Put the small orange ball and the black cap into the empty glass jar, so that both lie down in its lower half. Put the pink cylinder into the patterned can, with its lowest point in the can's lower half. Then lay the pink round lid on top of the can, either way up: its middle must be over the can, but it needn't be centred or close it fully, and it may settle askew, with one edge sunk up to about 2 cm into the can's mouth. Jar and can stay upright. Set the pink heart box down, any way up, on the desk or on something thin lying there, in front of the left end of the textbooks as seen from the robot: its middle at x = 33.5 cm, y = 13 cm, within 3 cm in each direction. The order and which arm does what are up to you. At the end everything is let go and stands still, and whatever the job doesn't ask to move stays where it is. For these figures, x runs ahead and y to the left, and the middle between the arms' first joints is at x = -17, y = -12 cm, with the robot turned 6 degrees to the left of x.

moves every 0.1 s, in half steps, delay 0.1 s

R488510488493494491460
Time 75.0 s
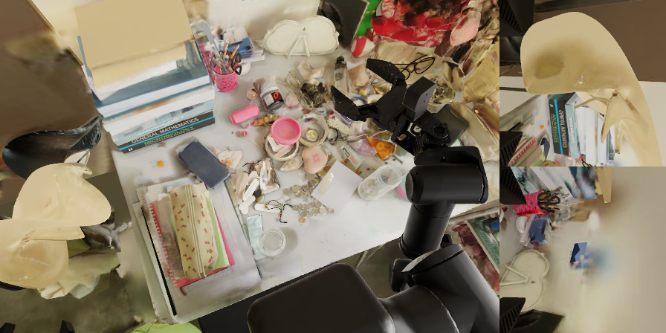C574 R553689364439526575578501563108e596716248 L396695231496528596600495505108e472711151

R474522475489488484460
R460524464486480475460
R453534457481476470460
R447534452480474466460
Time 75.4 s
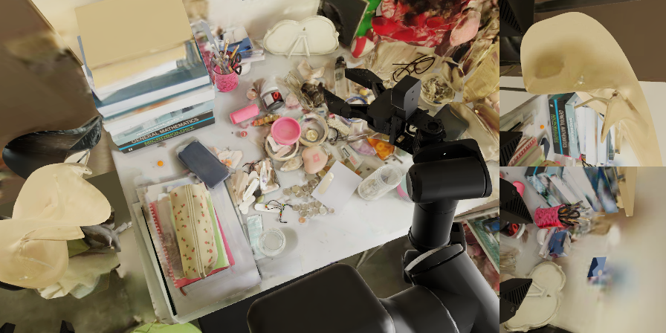C574 R547695358437542565571499570066e603713254 L396695231496528596600495505108e472711151

R444538450481470468469
R464516471487482480482
R474524473482488475493e593390593
R466530462478482466500e590352625
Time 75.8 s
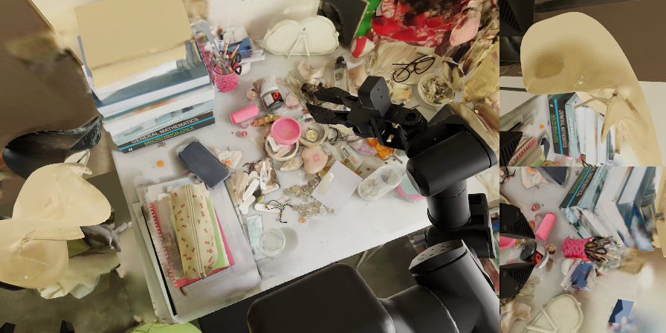C574 R537702349436559549558496581031e614703268 L396695231496528596600495505108e472711151

R452540439469474456500e563332649
R446550424464470449500e527324661
R453558411459482444500e499322654
R464564404459494442500e474334638
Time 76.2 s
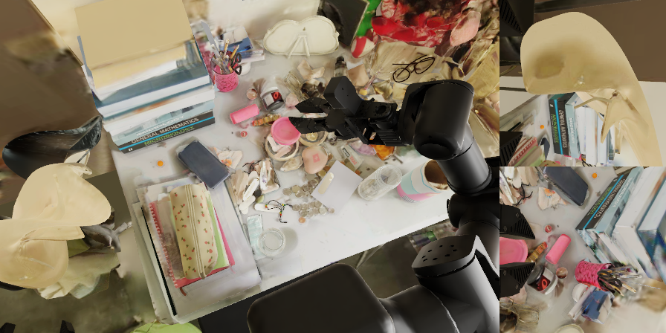C574 R526708341440573533546497589030e620688285 L396695231496528596600495505108e472711151

R476576394457514442500e458362612
R485586390459532442500e440406589
R490596383462546441500e425448566
R489600374464550441500e410486549
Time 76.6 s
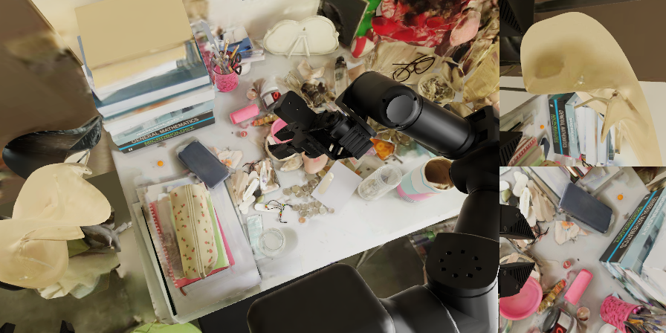C574 R515717325459589519550505586030e613673301 L396695231496528596600495505108e472711151

R482592373468544450500e405512534
R469570387478530466500
R469542423485522479500
R474532439488516486500
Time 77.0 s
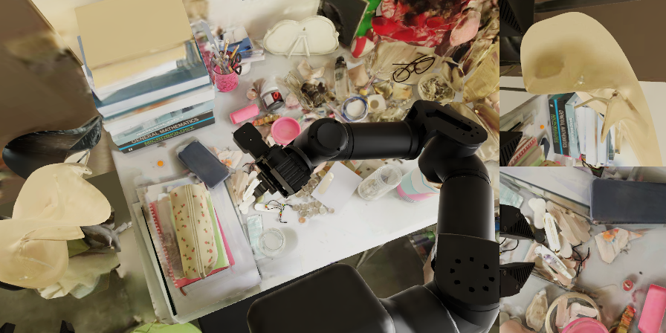C574 R511733303492599507575502566030e597673307 L396695231496528596600495505108e472711151

R488516474495508493500
R497504491e491488507
Re497488506
hold
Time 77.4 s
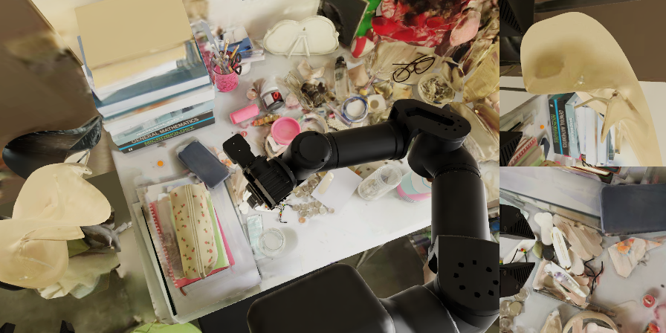C574 R508736297496600504578501562030e591671309 L396695231496528596600495505108e472711151

hold
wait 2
R497502504505490507494
R492506509512478514494
R492508513517468521495
